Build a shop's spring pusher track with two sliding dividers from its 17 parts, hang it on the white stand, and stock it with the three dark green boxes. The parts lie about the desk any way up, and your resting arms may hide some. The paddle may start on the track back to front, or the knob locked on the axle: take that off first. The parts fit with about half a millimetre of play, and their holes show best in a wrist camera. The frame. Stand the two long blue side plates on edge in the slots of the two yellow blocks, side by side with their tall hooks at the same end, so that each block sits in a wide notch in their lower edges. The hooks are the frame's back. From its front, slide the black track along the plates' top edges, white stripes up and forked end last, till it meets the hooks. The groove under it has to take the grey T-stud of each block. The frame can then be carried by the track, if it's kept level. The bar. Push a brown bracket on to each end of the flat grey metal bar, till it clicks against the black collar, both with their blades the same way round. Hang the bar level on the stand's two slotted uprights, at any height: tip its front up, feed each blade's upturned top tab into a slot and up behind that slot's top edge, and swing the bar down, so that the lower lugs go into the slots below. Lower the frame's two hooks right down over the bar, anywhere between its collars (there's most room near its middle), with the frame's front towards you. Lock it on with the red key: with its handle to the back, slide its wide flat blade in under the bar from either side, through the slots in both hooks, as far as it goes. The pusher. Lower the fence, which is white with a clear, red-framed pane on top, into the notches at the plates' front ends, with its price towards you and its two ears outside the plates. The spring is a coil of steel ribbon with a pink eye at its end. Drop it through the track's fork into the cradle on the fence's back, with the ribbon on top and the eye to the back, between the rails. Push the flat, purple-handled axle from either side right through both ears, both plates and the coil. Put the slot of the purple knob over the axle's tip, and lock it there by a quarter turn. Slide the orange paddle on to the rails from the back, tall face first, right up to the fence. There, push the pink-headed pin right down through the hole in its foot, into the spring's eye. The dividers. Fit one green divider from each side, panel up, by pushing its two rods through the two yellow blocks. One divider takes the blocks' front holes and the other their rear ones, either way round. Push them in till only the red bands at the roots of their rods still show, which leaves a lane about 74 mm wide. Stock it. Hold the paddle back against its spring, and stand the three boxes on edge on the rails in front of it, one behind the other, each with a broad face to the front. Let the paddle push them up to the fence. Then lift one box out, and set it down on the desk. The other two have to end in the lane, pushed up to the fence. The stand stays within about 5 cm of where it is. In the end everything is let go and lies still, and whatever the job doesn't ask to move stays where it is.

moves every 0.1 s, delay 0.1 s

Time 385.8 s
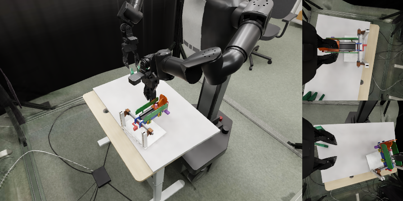C544 R470694525510597476410499457049e496581600 L499697449496600495431501572015e557603393

L496499506502500498500
L497500502
hold
hold
hold
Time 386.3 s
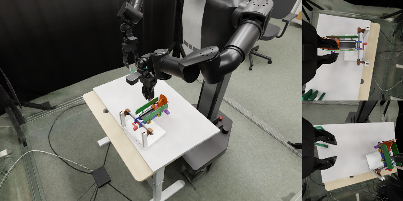C544 R470694525510597476410499457049e496581600 L497697451498600497431501572015e556604395

hold
L501509500
L501517499501501501500
L503517498
L503515497
L501513497
L501511498e503511502
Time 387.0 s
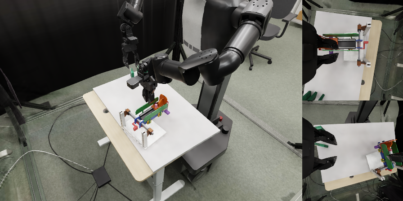C544 R470694525510597476410499457049e496581600 L498704451497600498431499572015e556607396

L501507499e503509501
L501506500
L499506498
L499507499
L500508499
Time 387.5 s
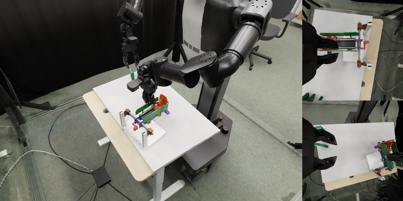C544 R470694525510597476410499457049e496581600 L497707450497600498431499572015e557609397

L501507499
L501504499500500500484
L501502500500500500484
L501501499500500500490
hold
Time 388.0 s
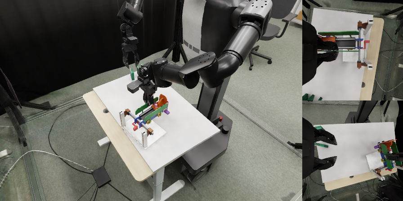C544 R470694525510597476410499457049e496581600 L498709451497600498431499572003e557610397

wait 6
L500500500
L499500500
L499500500
L499500500
L499500500
L500500500
hold
hold
L499500501
hold
hold
hold
hold
hold
L500500501500500500514
L500500501500500500514
L500500500500500500511
L500500500500500500505
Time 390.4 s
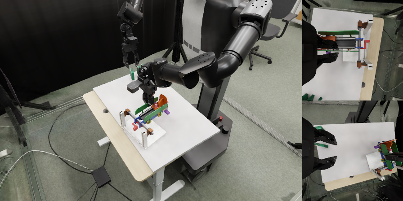C544 R470694525510597476410499457049e496581600 L497709451497600498431499572014e557610397

hold
hold
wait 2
L500487500
L501474500
L513469503
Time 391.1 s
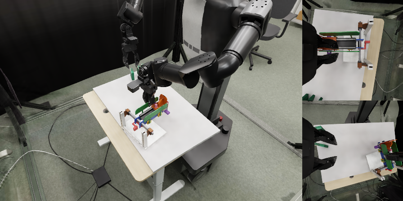C544 R470694525510597476410499457049e496581600 L498705451498600498431500572015e558609396

L527471506
L530483508500501500506
L521491506500501500506
L516496503500501499505
L513497502
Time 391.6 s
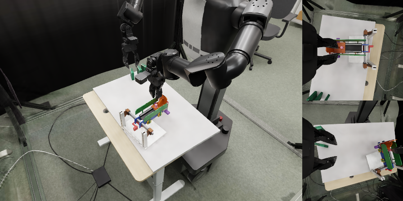C544 R470694525510597476410499457049e496581600 L509697454498600498431500573021e561606391

L511497501
L509498501e499491497
L509499501e498489497
L507497500
L508498502
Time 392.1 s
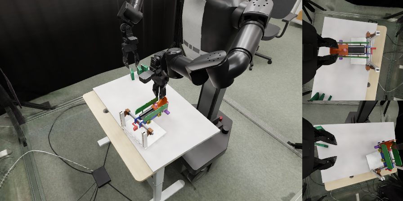C544 R470694525510597476410499457049e496581600 L514696454498600498431500573021e562604389

L507498501
L504499500
hold
hold
hold
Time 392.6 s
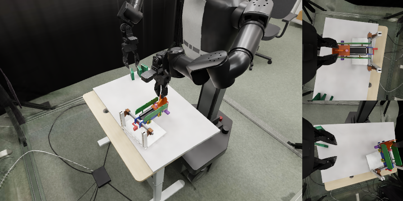C544 R470694525510597476410499457049e496581600 L515696455498600498431500573021e563604389

L500509498
L500517498
L501517498
L501514500
L500513500
L501512501
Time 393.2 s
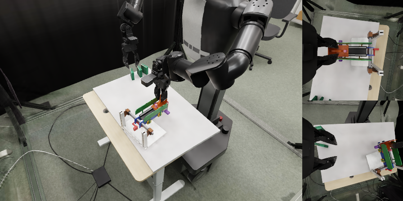C544 R470694525510597476410499457049e496581600 L515702454498600498431500573021e563606390

L500507501
L500505501e497497501
L499506501e497497502
L499507499
L499508499
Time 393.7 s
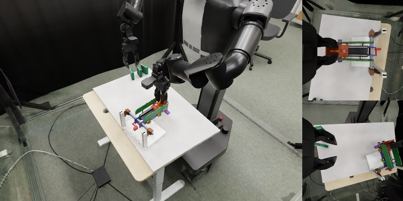C544 R470694525510597476410499457049e496581600 L515706454498600498431500573021e562607391

L500507500
L500504501500500501479
L500501501500500501479
L501500502500501500486
L501500501500501500493
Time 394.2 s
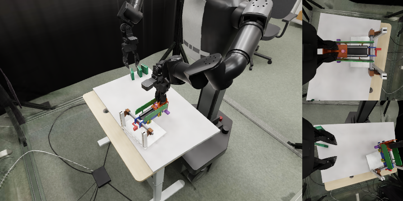C544 R470694525510597476410499457049e496581600 L515708454497600498431500573008e562608391

L500500501500500500493
L500500501501500500493
hold
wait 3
L497500497
L493500493
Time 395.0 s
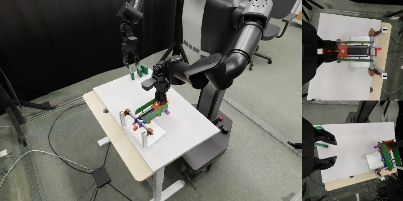C544 R470694525510597476410499457049e496581600 L515708454497600499432499573008e562608391

L489499490
L486499487
L485499485
L481499482498498502493
L480499482498498502493
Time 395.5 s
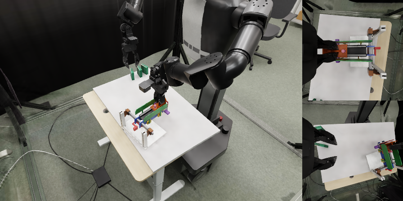C544 R470694525510597476410499457049e496581600 L512708451499600500433499574008e562607391

L484499485
L485499486e502503500
L485499486e502504500
L485499486
L485499485
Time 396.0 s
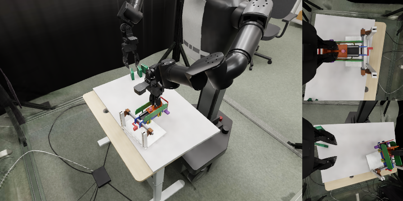C544 R470694525510597476410499457049e496581600 L506708446498600499432499574008e562606391

L486498486
L488499488
L489499490
L492499492
L492499492e502505501
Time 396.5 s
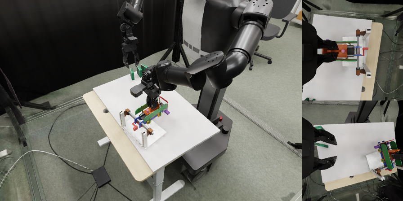C544 R470694525510597476410499457049e496581600 L502708442498600499432499573008e561606391

L491499492e502505501
L491499491
L491499491
L493499494
L495499495
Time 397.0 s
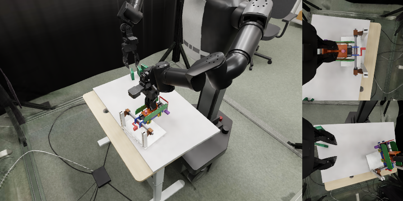C544 R470694525510597476410499457049e496581600 L500708440498600499432500573008e562607391

L496499496
L496499496
L496499496
L496499496
L497499497
L498499498
L498499498
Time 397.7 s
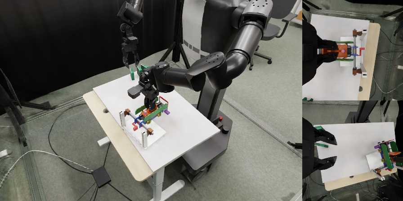C544 R470694525510597476410499457049e496582600 L500708440498600499432499573008e561607391

L499499498
L499499498
L499499499
L499499499
L499499499
L499499499
L499499499
L499499499
hold
R512508496503505498500
R524516493506509496500
R531517486505507494500
R523512491506509495500
R516508495508513495500
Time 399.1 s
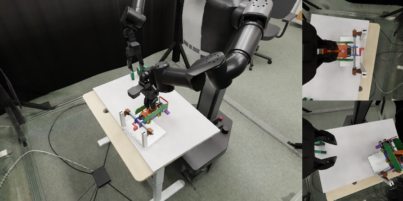C544 R480701524514598485405510471049e493590597 L500708439498600498432499573008e562607391

R508502497508513495500
R502499498508513496500
R498499501509514497500
R500499499509514496500
R499498500509514497500
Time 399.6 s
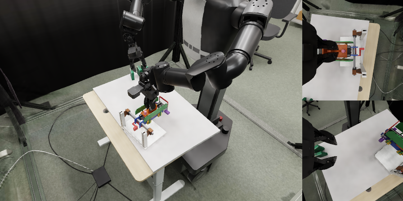C544 R483702526521598499402521500049e488601589 L500708439498600498432499573008e562607391

R498498500509514497500
R500500503510514497500
R498500505510514498500
R497504517512514499514
R496509526512514499514
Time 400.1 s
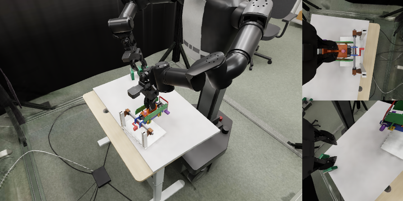C544 R484703529526596510406523525050e483605581 L500708439498600498432499573008e562607391

R500513532511512499531
R502514533509510499525
R504515534508509499517e501493506
R503515535509509500506e501492505
R501514536509509500500
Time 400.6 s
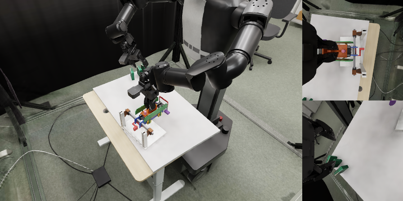C544 R485710546531593522414517548084e483604581 L500708439498600498432499573008e562607391

R501514535508509500500
R503514535509509500500
R504515535509509500500
R503514532508508500500
R502508521505505500500
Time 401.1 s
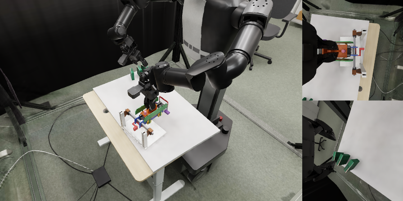C544 R485717563534589530423508563084e484604583 L500708439498600498432499573008e562607391

R502507516504504500500
R502507516504504501500e498497498
R502507517505504500500e497497498
R500504514504503500500
R499504509502502501500
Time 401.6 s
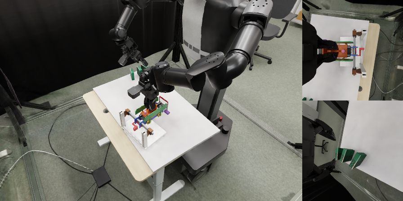C544 R486720571536587534427503568084e484604583 L500708439498600498432499573008e562607391

R501504507502502500500
R501504508502502500500
R501503507502502500500
R501503506
R501504506502501500500
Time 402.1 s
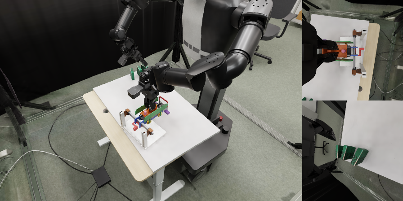C544 R486722575536586535430501571084e484604583 L500708439498600498432499573008e562607391

R501503503
Re497497498
Re497496498
hold
R500500497
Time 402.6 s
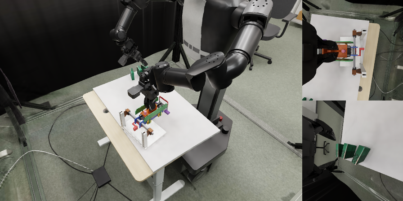C544 R486722577537586537430499572084e484604582 L500708439498600498432499573008e562607391

R501500497
R500500498
hold
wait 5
R503508502
R506515505
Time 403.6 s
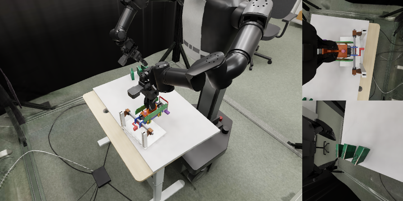C544 R486723576536586536430500572084e484604582 L500708439498600498432499573008e562607391

R508515507
R507513507
R506512506
R507512507
R505507505501501500460
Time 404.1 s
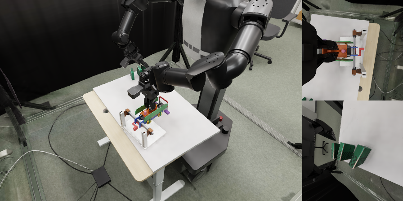C544 R489730579536586536430500572084e484607581 L500708439498600498432499573008e562607391

R503502502501501500460
R500500501500500500460
R500501501500500500460
R500501501500500500460
R500501501500500500460
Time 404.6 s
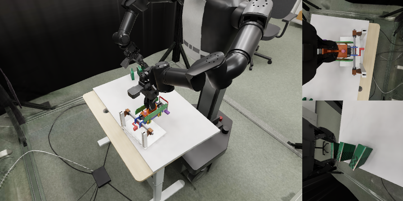C544 R490731579537586536431500572061e485607581 L500708439498600498432499573008e562607391

R500495501
R500489501
R500479501
R499474500
R498484499
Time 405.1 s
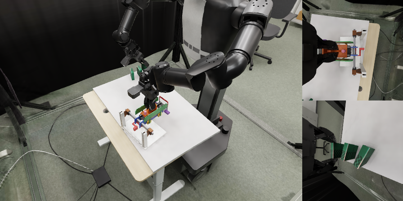C544 R490725580537586536430500572061e485604584 L500708439498600498432499573008e562607391

R498495499
hold
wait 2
R501478489496493502490
R502457478492486504490
R501449471490484505490
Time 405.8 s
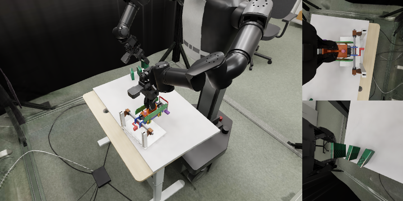C544 R490717577533587536426501567061e487599588 L500708439498600498432499573008e562607391

R501449471490484505490
R501449471489483505490
R500449472489483505490
R500449472490483504490
R500449471490483503490
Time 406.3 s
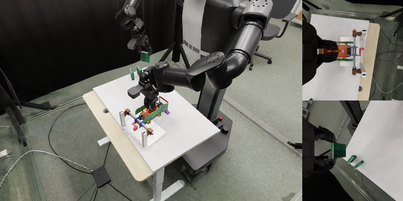C544 R492688562516595526408505538061e494584599 L500708439498600498432499573008e562607391

R499454471490483503490
R499459473490483504490
R502470476491481503490
R502478476491479502490e505481502
R502489478492480502490
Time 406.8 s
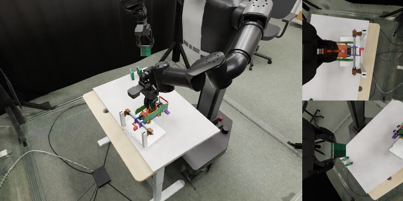C544 R493670549506599512400505507061e498575601 L500708439498600498432499573008e562607391

R503497479492481502490
R504499479493482501490
R506500482494482500490
R506501481494482500490e507477500
R508501485495482500490e505476498
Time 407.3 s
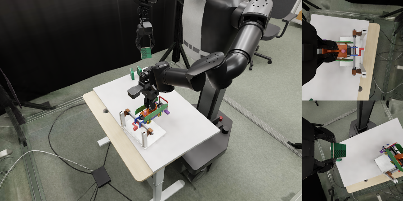C544 R493669536502600498404501473061e502569603 L500708439498600498432499573008e562607391

R506501484496481500490
R507502484496482499490
R506502484496483499490
R504502489498486500490
R504501490499489500490
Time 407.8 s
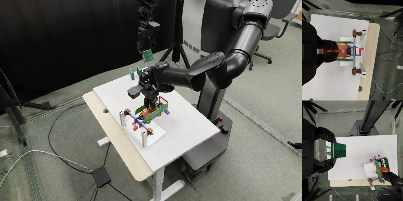C544 R495669528502600491417497444061e502562602 L500708439498600498432499573008e562607391

R503501494499494500490
R503501494499495500490e497493496
R502501494499494500490e496493495
R501500493499493500490
R500500494499494500490
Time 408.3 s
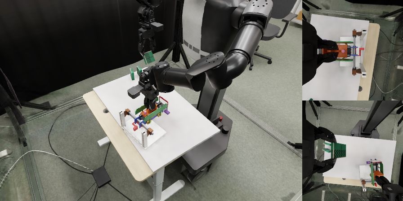C544 R496669524503599490424495435061e500561600 L500708439498600498432499573008e562607391

R501501493499494500490
R501501495499495500490
R501501497499497500490
hold
hold
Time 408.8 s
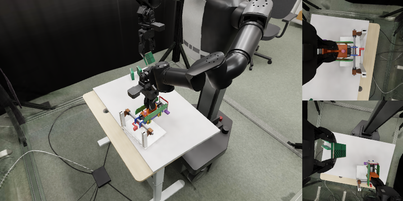C544 R496669521503599488429494430061e499562599 L500708439498600498432499573008e562607391

hold
R501501492499492501490
R502500483498484502490
R505500479498481502490
R504501479498481502490
R504501479498482502490
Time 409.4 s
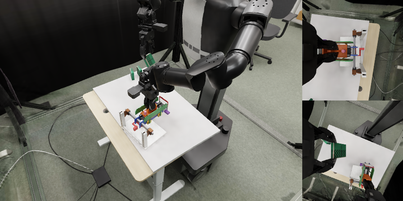C544 R497669514503599486451490414061e496569598 L500708439498600498432499573008e562607391

R503501480499482503490
R504501479499482504490
R505501478498483504490
R505501477498483504490
R503501477498483505490e510568490
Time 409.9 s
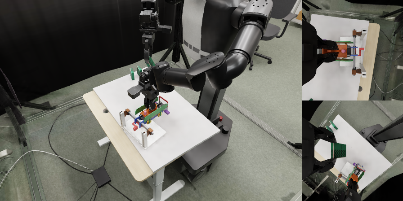C544 R498670505499599486481486403060e494591598 L500708439498600498432499573008e562607391

R502500476498483506490
R502499477499483507490
R502499476499483508490
R502499476498484509490e491520478
R502500476498484509490e489514478
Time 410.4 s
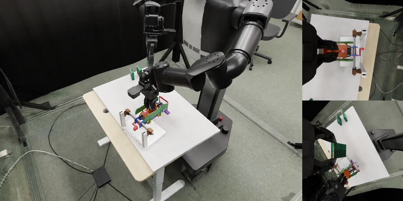C544 R499670494491598483514485402060e496615589 L500708439498600498432499573008e562607391

R503500477499483510490
R503502475499484510490
R504505473499484510490
R504511470499486510490e492515472
R504516468498489509490e493513471
